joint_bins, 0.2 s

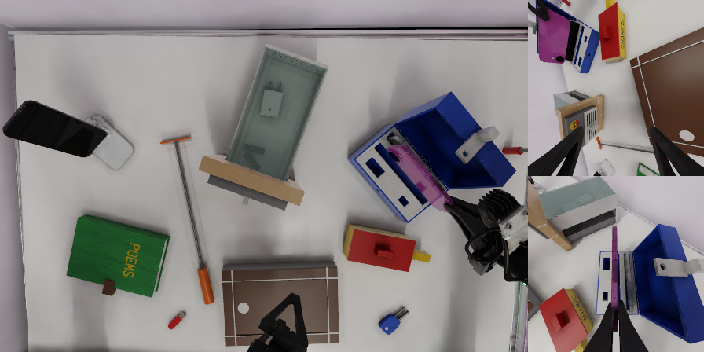R joints 5 102 73 -23 -24 -27, 452 -288 153, 52 46 -71, 66 -75 -1, 8. L joints -60 111 97 -42 -12 52, 278 -19 177, 44 -36 -82, -82 22 -54, 84. Camera 537 8 599, -8 2 -100, 0 -100 -2

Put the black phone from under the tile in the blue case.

128 128 128 128 128 128 0 128 128 128 128 128 128 228
